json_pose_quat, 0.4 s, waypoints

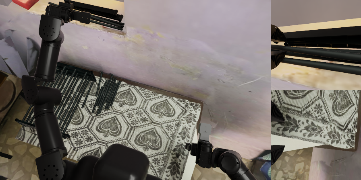R 315 -280 187, 33 5 -94, 15 -99 0, 48. L 730 513 478, 72 29 -64, -67 2 -74, 19. Camera 12 -63 1303, 42 13 -90, 30 -95 0
{"right": {"position": [0.315, -0.280, 0.187], "rotation": [0.014, -0.983, -0.072, -0.171], "gripper": 0.048}, "left": {"position": [0.730, 0.513, 0.478], "rotation": [0.382, -0.676, 0.601, -0.189], "gripper": 0.019}}

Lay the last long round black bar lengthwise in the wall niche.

{"right": {"gripper": 0.049}, "left": {"position": [0.693, 0.513, 0.485], "gripper": 0.021}}
